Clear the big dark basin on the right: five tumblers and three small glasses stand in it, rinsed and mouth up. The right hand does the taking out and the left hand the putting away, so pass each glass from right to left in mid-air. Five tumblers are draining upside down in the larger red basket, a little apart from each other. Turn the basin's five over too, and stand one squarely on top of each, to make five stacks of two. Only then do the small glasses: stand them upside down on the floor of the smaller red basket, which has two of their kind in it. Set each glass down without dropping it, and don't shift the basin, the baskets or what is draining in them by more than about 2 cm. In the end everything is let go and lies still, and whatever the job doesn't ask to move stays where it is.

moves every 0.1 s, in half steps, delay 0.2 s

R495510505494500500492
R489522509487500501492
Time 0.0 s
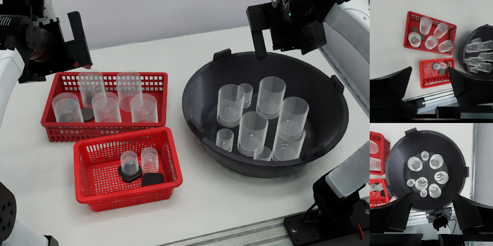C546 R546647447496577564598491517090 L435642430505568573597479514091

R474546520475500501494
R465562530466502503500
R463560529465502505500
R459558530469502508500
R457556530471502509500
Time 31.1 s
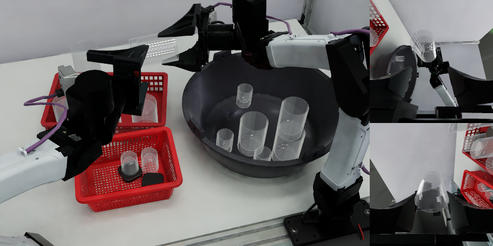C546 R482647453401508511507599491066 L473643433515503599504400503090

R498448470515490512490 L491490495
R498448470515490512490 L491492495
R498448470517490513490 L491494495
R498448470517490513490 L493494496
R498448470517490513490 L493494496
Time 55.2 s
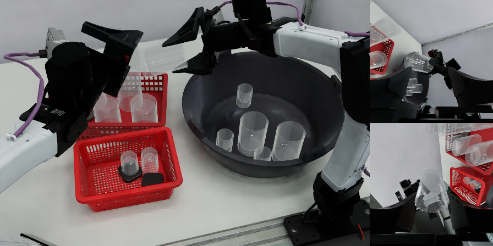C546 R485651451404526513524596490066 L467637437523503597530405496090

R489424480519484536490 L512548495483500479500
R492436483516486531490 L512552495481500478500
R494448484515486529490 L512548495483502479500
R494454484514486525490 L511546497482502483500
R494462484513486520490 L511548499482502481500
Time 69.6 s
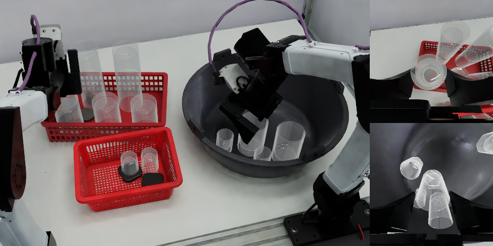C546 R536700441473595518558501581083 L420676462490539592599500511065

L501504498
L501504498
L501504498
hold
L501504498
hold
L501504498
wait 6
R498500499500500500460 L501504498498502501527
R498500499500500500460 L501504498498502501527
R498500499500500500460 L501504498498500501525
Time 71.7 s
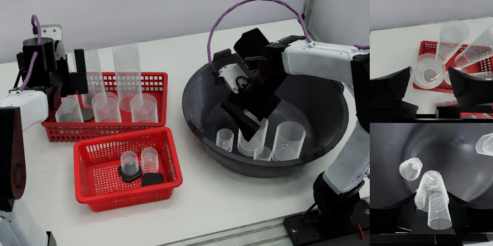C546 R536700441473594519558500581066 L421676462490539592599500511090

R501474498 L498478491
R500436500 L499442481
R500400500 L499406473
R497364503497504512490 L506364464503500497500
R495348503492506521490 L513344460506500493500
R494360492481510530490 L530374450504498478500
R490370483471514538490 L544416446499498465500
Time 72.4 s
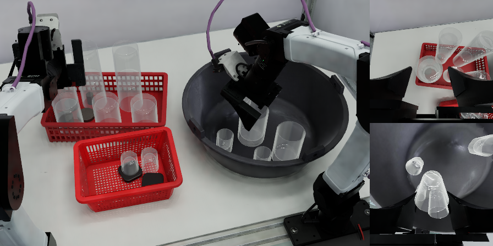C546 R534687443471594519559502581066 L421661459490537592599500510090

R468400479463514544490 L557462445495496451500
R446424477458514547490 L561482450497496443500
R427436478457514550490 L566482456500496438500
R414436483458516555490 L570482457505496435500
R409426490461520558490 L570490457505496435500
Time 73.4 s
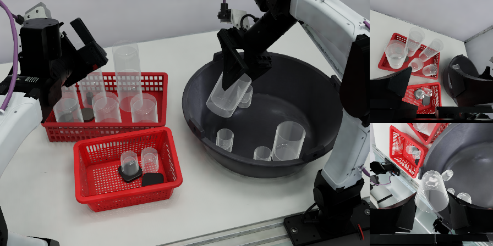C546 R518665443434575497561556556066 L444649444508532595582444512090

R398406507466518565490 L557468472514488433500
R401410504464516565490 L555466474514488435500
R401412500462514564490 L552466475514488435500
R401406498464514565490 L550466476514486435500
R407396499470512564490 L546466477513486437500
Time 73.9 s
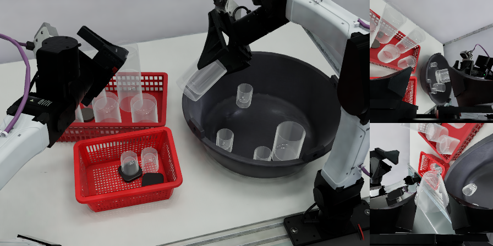C546 R503658447416554499550580533066 L458647438516522596557419509090

R419388499477510562490 L538468481511486443500
R433382496486506558490 L526468487510486449500
R455388490496500546490 L508472494508488463500
R464390486499500543490 L502476494509488467500
R471396484502498540490 L500480494508490471500
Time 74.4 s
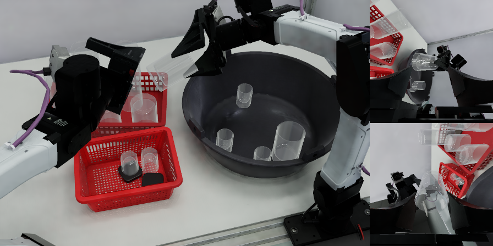C546 R490655450406533502533594509066 L468644434517512598530405507090

R474408481500498539490 L506484491505492472500
R477412479501498535490 L506484491505494474500
R478412482503498534490 L504484495506494477500
R482414483506498531490 L501492496505494481500
R483416485503502534490 L501494496504494476500
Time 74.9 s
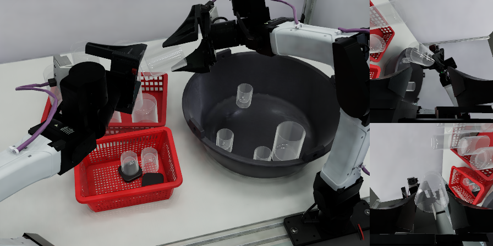C546 R485651451402521504521598501066 L471642433516507599516401504090

R483422487500506539490 L501494496504494472500
R487428488501504535490 L501496498502496476500
R491426489506504531490 L498498501502496484500
R495422495512502526490 L495500503500496492500
R497432495513502520490 L497502503
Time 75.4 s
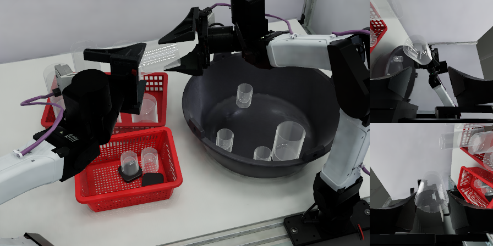C546 R483648450401510506510599493066 L472641432514502599503400501090

R498444493510502515490 L498506501
R498450491511502513490 L499508502
R498450491511500513490 L499508502
R500450492511500513490 L499508502
R498450491513500514490 L499508502
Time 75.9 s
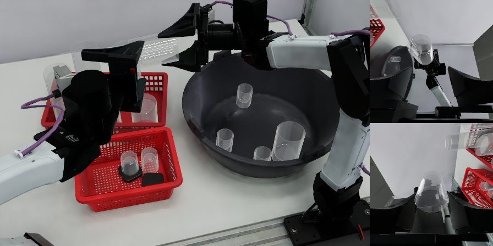C546 R482646450400507507507600493066 L471640432513501599501400501090

R498450491513500512490 L499508502
R498452491513500512490 L499508502
R498452491511500511490 L500508500
R498452491511500511490 L498506499
R498452491511500511490 L498506499
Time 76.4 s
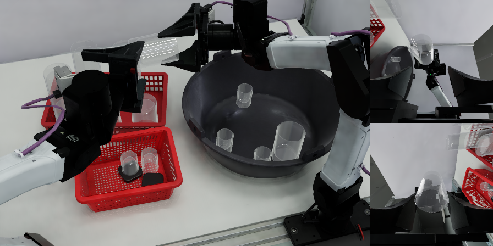C546 R482646450400507507506600493066 L471640432513501599501400501090

R498452491511500511490 L500506500
R498452491511500511490 L500506500
R500454492511500511490 L500506500
R500458492512500509490 L500506500
R504462495510500509490 L500506500
R503468497509500506490 L500504500
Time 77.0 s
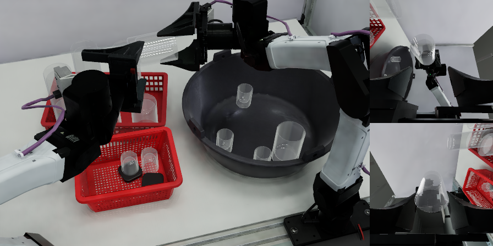C546 R482644450400504507504600495066 L471640432513501599501400501090

R503472497507500506490
R503474497507500504490
R503474497507500504490
R503474497507502504490
R503474497507502504490
R503474497507500504490
R503476497505500504490
R503476497505500504490
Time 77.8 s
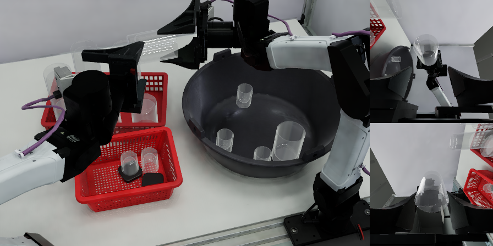C546 R482643450400503507503600496066 L471641432513502599501400501090

R503476497505500504490
R503476497505500504490 L499504510500502500500
R503476497505500504490 L499504520
R502476499505500504490 L501506550501504496500
R502476499505500504490 L503500573504508495500
R502478499505502504490 L506484562506508491500
R502478499505502504490 L516458564513510489500
R500476485507494504490 L520448570515510490500
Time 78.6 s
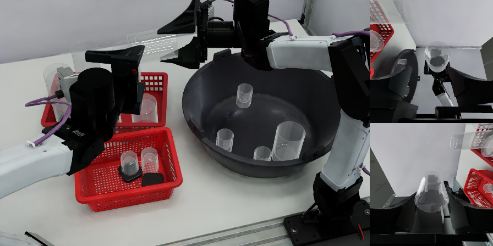C546 R482643451401503510503600496066 L470649441512508599504400508090

R500476484507492504490 L517452561513508489500
R501476482507492504490 L512462549510506492500
R501474482507492504490 L508468531510506494500
R501474482507492506490 L506468522509504496460
R501474482507492506490 L505468518509504496460
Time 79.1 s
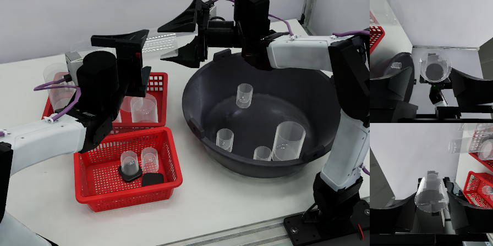C546 R482643452401504511503600495066 L473646450515505599500400505090

R501474482509492506490 L504474509507504498460
R501474482509492506490 L502490507502504501460
R501474482509492506490 L502490507502504501460
R501474482509492506490 L502490507502504501460
R501474482509492506526 L502490507
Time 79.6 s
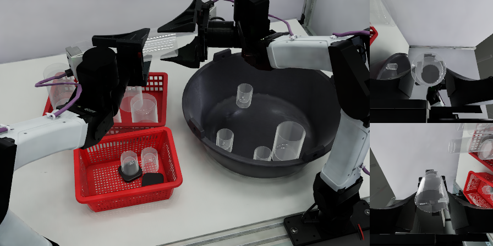C546 R482643452401504511504600495066 L473643452515501599498400502065

R501474482509492506526 L502490507
R501474482509492506525 L502490507
R501486488504494501500 L501480502
R501492490502494501500 L501484502
R500496494 L500488500
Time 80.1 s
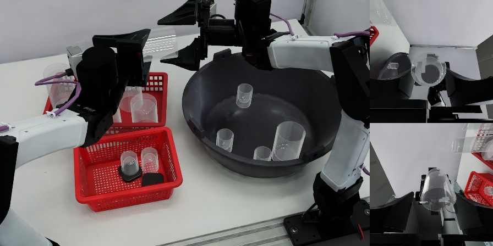C546 R482641450400501509501600498091 L473644452517502598498400502065

R497498495 L499490502
R507500498 L494488500
R519502499 L488486499
R545508502500498494500 L474480495501498502490
R569512504498500491500 L460474493
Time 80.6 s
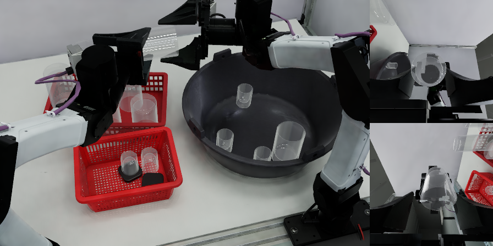C546 R482640450400501508500600499091 L473644452519502598498400502065

R589526500496504476500 L450482495497494518490
R598544506494510461500 L440492498493490531490
R596570504488514445500 L449504503492492545490
R589596500479514434500 L464488503496498551490
R564608501472512443500 L480458499507502535490
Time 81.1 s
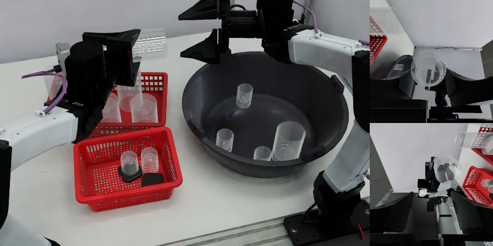C546 R496634447401506509506600507091 L465649453515514598510401512065

R572624493467512439500 L481450503511502536490
R584626490468514435500 L478456506510502538490
R574604493474514443500 L480454505510502532490
R582598487477516442500 L475458510509500536490
R589600477476514437500 L475466514508500539490
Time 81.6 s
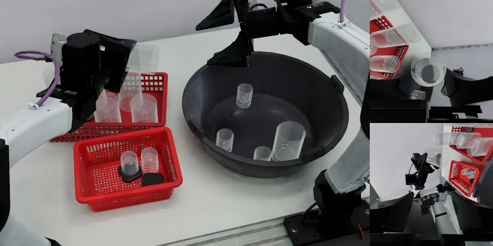C546 R507642446406531513531595503091 L461652454513525596535408519065

R578592480475512446500 L480466513509500534490
R589592479475514441492 L475472516506500537490
R595596472474512437492 L471474517505498541490
R584586475474512445493 L475464516509498534490
R593586470475512441500 L472464519508498538490
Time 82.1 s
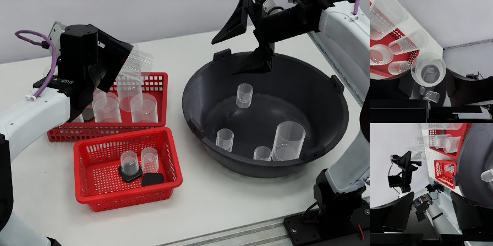C546 R519649444418554519555584498084 L458656456509534594557421523065

R599588463473512439500 L468468520507496541490
R588578466473510447500 L469464521511496534490
R595576462474510443500 L467468522510494538490
R602578460473510439500 L463472521509494544490
R590570460473508447500 L468464520509494536490
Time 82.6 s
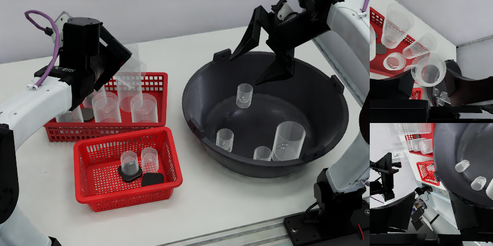C546 R529656443432570522571570493083 L455659457504540592572435525065

R598570459472510443500 L465464523510494540490
R606570454471510438500 L463466523509494544490
R593564457473508447500 L467462522511494536490
R598572452472510443500 L465468523508494539490
R603580449471510440500 L463470523507494543490
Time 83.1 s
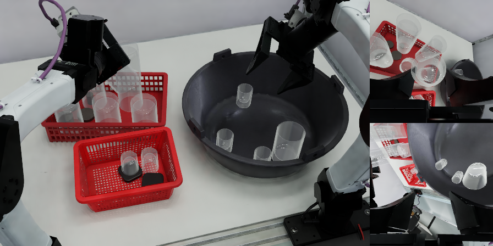C546 R540662441453585524585551487083 L450663459496545589586456526065

R591578448469510446500 L467464522510494538490
R581594447465510447500 L471466521511494536490
R570596451464508449500 L474466518511494534490
R563600453466508451500 L476466518512492532490
R553590458469508454500 L480464519513492528490
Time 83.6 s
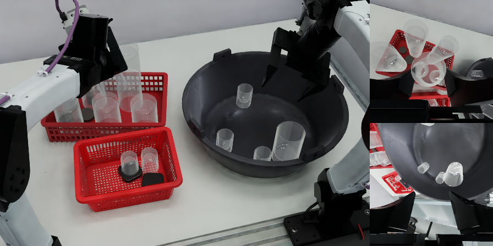C546 R550670439473593526593532481083 L446667461487548587593476527065

R547568463473508463500 L487456517515494521490
R542562466475508464500 L493458517516494519490
R541558465474508466500 L496458515516494517490
R538562461472508465500 L496462515516494517490
R538562461470508467500 L498464516516494517490
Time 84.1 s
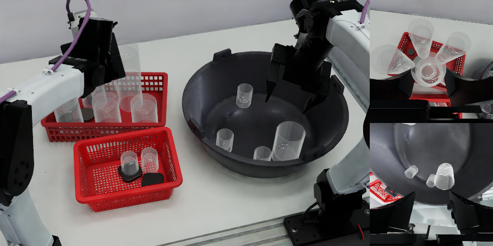C546 R552677439485596525596520479083 L443670461481549585596491527065

R540560461470510467500 L495464517518494517490
R542560462470508467500 L495464517519494515490
R542558460469508469500 L495464517519494514490
R542556460467506468500 L496466515520492512490
R542550460469506471500 L496464514518492509490
